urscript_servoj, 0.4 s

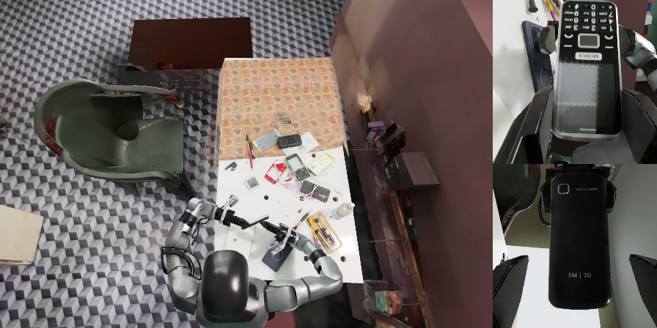R joints -28 -68 52 5 -60 -20 -60, 241 -109 119, 42 89 15, -22 -6 97, 75. L joints -72 33 -48 34 -91 74 -47, 235 -49 121, -32 -93 -16, -27 -8 96, 46. Camera 70 -33 1122, 39 -1 -92, -1 -100 1
servoj([-0.4888, -1.1821, 0.9032, 0.0949, -1.0400, -0.3462, -1.0479]) # right
rq_move(20) # right
servoj([-1.2511, 0.5755, -0.8419, 0.5924, -1.5858, 1.2843, -0.8149]) # left
rq_move(110) # left

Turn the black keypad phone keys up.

servoj([-0.3986, -1.3047, 0.9223, 0.0447, -0.8646, -0.4819, -1.0184]) # right
rq_move(17) # right
servoj([-1.2454, 0.5926, -0.7904, 0.4522, -1.6196, 1.2203, -0.5616]) # left
rq_move(248) # left
